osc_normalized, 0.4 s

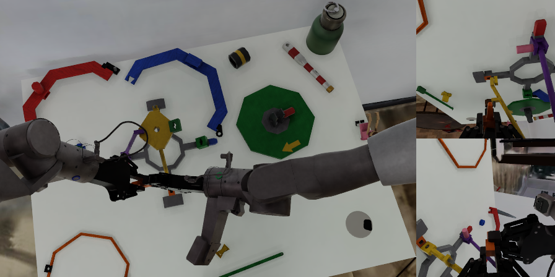R 358 106 133, 34 79 -51, 13 50 86, 12. L 361 130 128, -12 -50 -86, 98 -17 -3, 16. Camera 156 33 960, 31 -6 -95, -21 -98 0

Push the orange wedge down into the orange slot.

[-0.007, 0.006, 0.004, 0.002, 0.000, 0.004, 1.00, 0.002, 0.014, 0.027, 0.000, 0.000, 0.000, 0.15]
